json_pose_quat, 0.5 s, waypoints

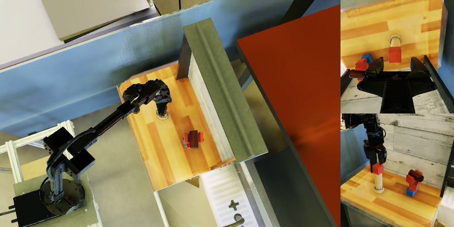R 346 177 150, 10 0 -99, 16 99 1, 56. Camera 308 -54 1069, 6 20 -98, 95 -31 -1
{"arm": {"position": [0.346, 0.177, 0.150], "rotation": [0.050, 0.080, 0.996, 0.003], "gripper": 0.056}}

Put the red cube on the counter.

{"arm": {"position": [0.347, 0.173, 0.106], "rotation": [0.047, 0.075, 0.996, 0.002]}}
